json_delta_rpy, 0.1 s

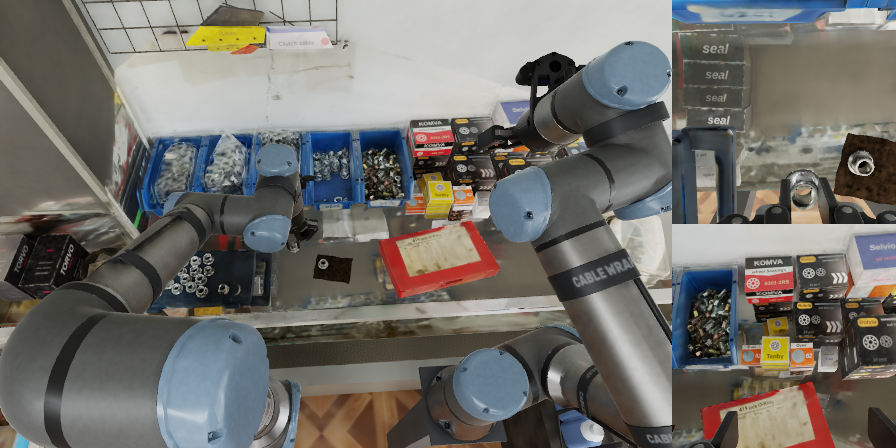R 371 -343 410, 47 -1 -88, -3 -100 0, 87. L 372 88 102, 1 -1 -100, 0 -100 1, 22. Camera -133 5 964, 54 -3 -84, -6 -100 -1

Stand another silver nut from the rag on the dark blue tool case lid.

{"left": {"position": {"x": -3.7, "y": 13.7, "z": -1.5}, "grip": 0.00}}
